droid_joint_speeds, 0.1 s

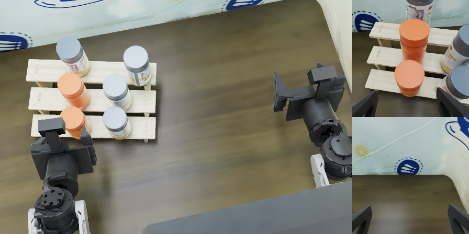R joints 31 -3 -3 126 -3 -26 0, 451 -244 230, 94 0 -34, 0 -100 2, 89. L joints -30 7 2 -127 6 42 1, 424 245 193, 81 -4 -58, -5 -100 -1, 69. Camera 160 68 1065, 28 -6 -96, -19 -98 0

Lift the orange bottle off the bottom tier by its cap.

[0.00, 0.00, 0.00, 0.00, 0.00, 0.00, 0.00, 0.01, 0.10, -0.02, -0.02, 0.15, 0.01, -0.04, 0.00, 0.22]
